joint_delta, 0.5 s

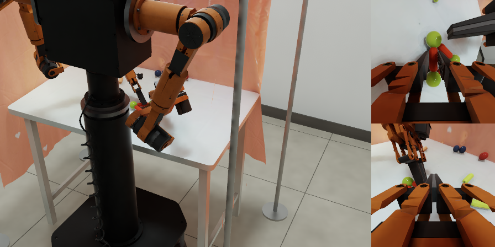R joints 88 -114 -85 -78 37 50 -83, 400 66 67, 53 67 -52, 79 -62 0, 0. L joints -103 -86 122 -89 -47 86 12, 392 109 28, -18 -60 -78, -66 -52 55, 17. Camera -1054 -867 1056, 74 39 -55, 47 -88 0

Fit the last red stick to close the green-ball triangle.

L464496506551477511546495
